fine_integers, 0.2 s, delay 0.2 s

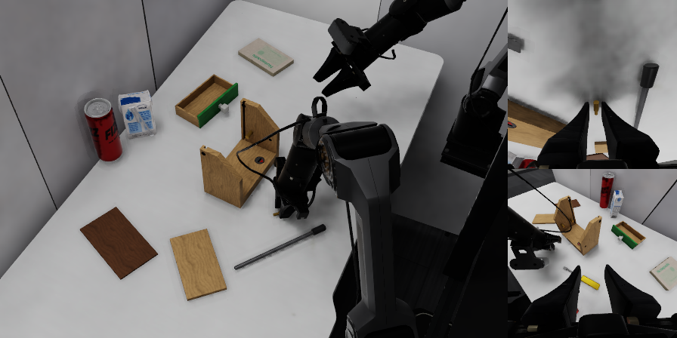R 299 -174 162, 55 55 -63, 71 -71 0, 34. L 276 52 15, 16 16 -97, -70 71 0, 19. Camera -14 731 1023, 30 -57 -77, -89 -46 0
29867,-17396,16167,-23781,-9798,-11287,3446,27574,5222,1458,-11056,27059,1291,1932

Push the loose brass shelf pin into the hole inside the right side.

29867,-17393,16168,-23781,-9805,-11276,3528,27532,5339,1456,-11065,27065,1353,0
